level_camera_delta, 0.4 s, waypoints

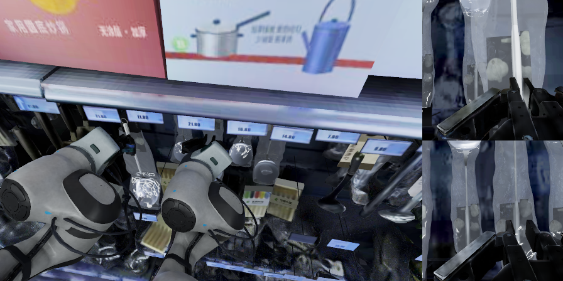R -4 514 551, 16 31 94, -98 -2 18, 21. L -240 474 513, 18 43 88, -98 1 20, 11. Camera 1605, 0 69 73, 100 0 0

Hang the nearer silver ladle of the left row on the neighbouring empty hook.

R499496550499497498501 L503501502500500500489
